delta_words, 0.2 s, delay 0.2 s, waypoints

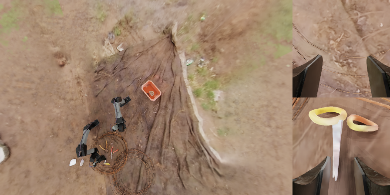R -652 1468 -693, 55 35 -76, -80 47 -36, 31. L -318 1202 -168, -31 82 -47, -55 25 80, 60. Camera 1497, 0 98 20, 100 0 0

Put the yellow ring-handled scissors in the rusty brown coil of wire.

R right 12 down 13 near 6 cw 1 close 1 L down 1 ccw 1 open 1
